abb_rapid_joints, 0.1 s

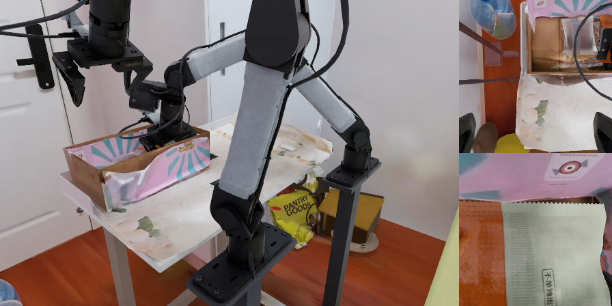R joints 45 136 114 -55 23 42, 407 85 46, 42 -12 -90, -2 -99 13, 97. L joints 20 77 90 -79 9 19, 274 306 271, 43 0 -90, 0 -100 0, 98. Camera -276 573 401, 62 -68 -40, -74 -67 -1
T_ROB_R: MoveAbsJ [45.0,135.6,114.2,-55.4,22.8,42.0], vmax, fine, tool0;
T_ROB_R: g_MoveTo 96.8;
T_ROB_L: MoveAbsJ [20.2,77.0,90.3,-79.2,8.8,18.6], vmax, fine, tool0;
T_ROB_L: g_MoveTo 98.0;

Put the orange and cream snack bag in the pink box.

T_ROB_R: MoveAbsJ [45.2,135.4,123.9,-64.6,22.6,42.3], vmax, fine, tool0;
T_ROB_R: g_MoveTo 97.2;
T_ROB_L: g_MoveTo 98.2;
